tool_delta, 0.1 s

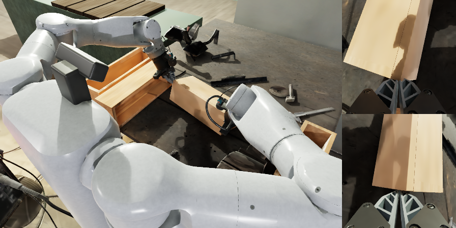R 217 606 610, 6 81 59, 58 -50 64, 0. L 10 605 840, 44 90 -7, -54 20 -82, 0. Camera 706, 0 68 73, 100 0 0

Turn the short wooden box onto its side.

R511524485513504505500 L518487484494502501500
